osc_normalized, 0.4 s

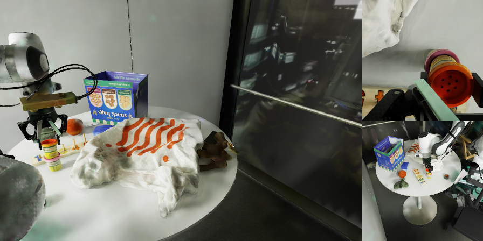R 301 -337 98, -9 11 -99, 40 91 6, 51. Camera -342 57 499, 34 -83 -44, -92 -39 3

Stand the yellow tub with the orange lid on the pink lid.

[-0.027, 0.025, -0.028, -0.143, -0.126, -0.003, 0.73]
